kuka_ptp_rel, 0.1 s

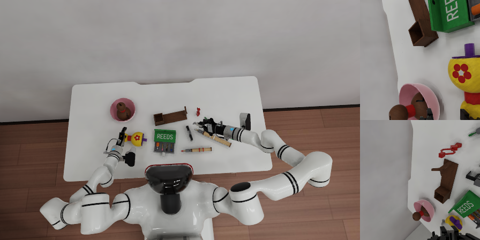R joints 22 46 -149 -103 7 -24 178, 338 -154 253, 41 74 -53, -67 -14 -73, 11. L joints 6 -85 139 108 25 -37 23, 356 258 107, 77 -9 -64, -61 22 -76, 50. Camera 42 -31 1300, 30 -2 -95, -6 -100 0

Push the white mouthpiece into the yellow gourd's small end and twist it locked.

R: GRIP(0.0)
L: PTP_REL {A1 0.76, A2 0.44, A3 0.28, A4 0.33, A5 -0.35, A6 0.70, A7 -0.38}
L: GRIP(49.3)
